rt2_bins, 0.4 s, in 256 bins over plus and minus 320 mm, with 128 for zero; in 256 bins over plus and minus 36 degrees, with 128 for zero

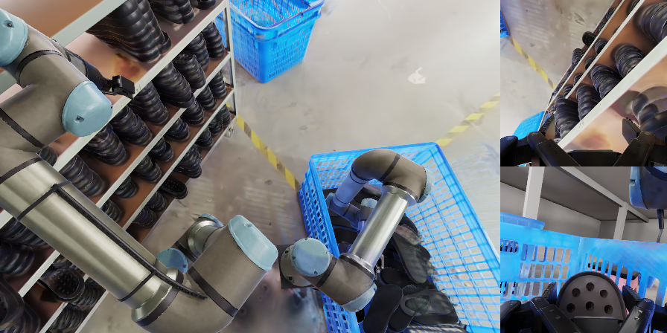R -54 -471 345, -93 37 1, 37 92 16, 85. L 378 282 963, 48 0 -88, 0 100 0, 88. Camera -117 -40 1452, 47 -2 -88, -8 -100 -2

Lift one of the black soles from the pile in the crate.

0 169 147 176 151 110 59 38 128 128 128 128 128 128 0
